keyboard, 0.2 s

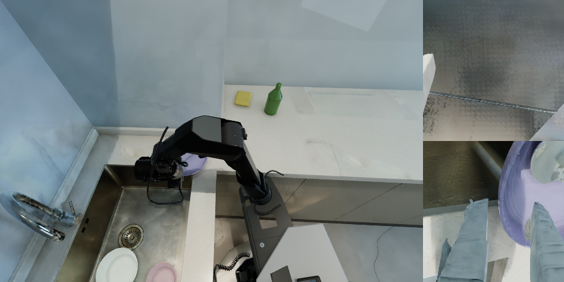R -119 695 358, 3 93 38, -3 -37 93, 28. L 99 618 -379, -93 35 -13, -12 3 99, 101. Camera 964, 0 80 60, 100 0 0

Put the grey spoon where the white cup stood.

R> d2 r11 w15 k3 q7 l2
